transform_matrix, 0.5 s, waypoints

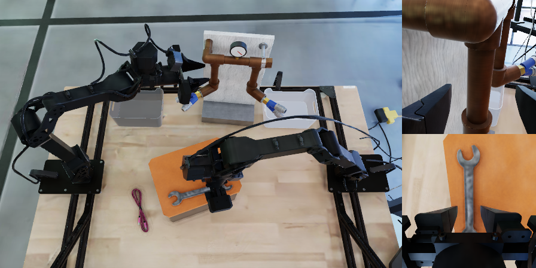R -84 30 167, -7 25 -97, 97 24 -1, 43. L 224 34 319, 22 -96 -17, -97 -23 0, 48. Camera -316 40 1032, 43 0 -90, 0 -100 -1
right matrix: -0.232 0.970 -0.070 -0.084 0.938 0.242 0.248 0.030 0.257 -0.008 -0.966 0.167; gripper: 0.043
left matrix: 0.040 -0.974 0.222 0.224 -0.170 -0.226 -0.959 0.034 0.985 0.000 -0.175 0.319; gripper: 0.048

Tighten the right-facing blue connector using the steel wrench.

right matrix: -0.231 0.970 -0.072 -0.083 0.939 0.241 0.247 0.028 0.256 -0.010 -0.966 0.152; gripper: 0.034
left matrix: 0.040 -0.974 0.222 0.224 -0.169 -0.225 -0.960 0.034 0.985 0.001 -0.173 0.319; gripper: 0.049
